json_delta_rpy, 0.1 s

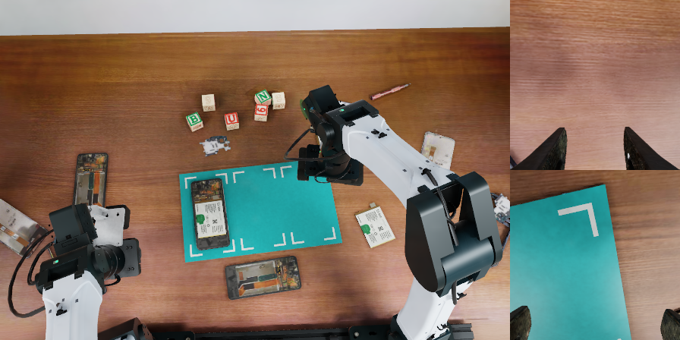R 331 -128 65, -2 -3 -100, -14 -99 3, 82. L 182 281 59, 28 -11 -96, 5 -99 12, 35. Camera 37 46 907, 35 -3 -94, -3 -100 1

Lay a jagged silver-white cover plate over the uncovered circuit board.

{"right": {"position": {"x": 3.1, "y": -12.5, "z": 0.1}, "rotation": {"roll": -0.3, "pitch": -0.1, "yaw": -0.5}, "grip": 0.92}, "left": {"position": {"x": 0.1, "y": 8.4, "z": 0.4}, "rotation": {"roll": -0.1, "pitch": 1.7, "yaw": 1.9}, "grip": 0.42}}
